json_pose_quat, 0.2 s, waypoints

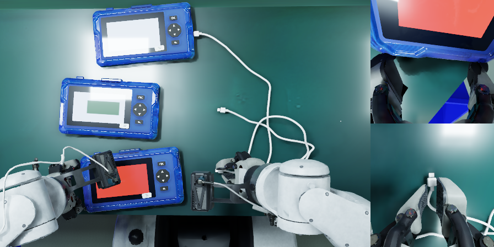R 218 -48 32, 6 44 -90, 100 1 7, 11. L 180 276 14, -1 0 -100, -94 -33 1, 81. Camera 299 2 874, 2 4 -100, 0 -100 -4
{"right": {"position": [0.218, -0.048, 0.032], "rotation": [0.134, -0.678, -0.699, -0.183], "gripper": 0.011}, "left": {"position": [0.180, 0.276, 0.014], "rotation": [0.003, 0.815, -0.580, -0.001], "gripper": 0.081}}

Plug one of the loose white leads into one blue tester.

{"right": {"position": [0.209, -0.022, 0.037], "rotation": [0.122, -0.643, -0.712, -0.253], "gripper": 0.000}, "left": {"position": [0.180, 0.275, 0.014], "rotation": [0.004, 0.814, -0.581, -0.001], "gripper": 0.080}}
